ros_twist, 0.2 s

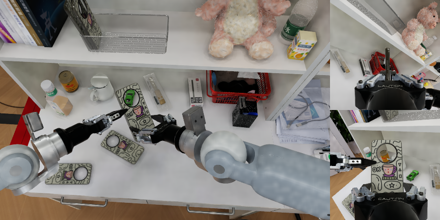R 478 79 272, 45 71 -54, 68 -66 -30, 80. L 490 128 314, 68 -67 -30, -30 -63 72, 10. Camera 170 -18 922, 48 4 -88, 8 -100 0

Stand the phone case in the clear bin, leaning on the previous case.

right_twist: {linear: {x: 0.002, y: 0.000, z: 0.004}, angular: {x: 0.01, y: -0.01, z: 0.00}}
right_gripper: {position: 0.068}
left_twist: {linear: {x: -0.002, y: 0.005, z: -0.005}, angular: {x: 0.02, y: 0.02, z: 0.01}}
left_gripper: {position: 0.000}
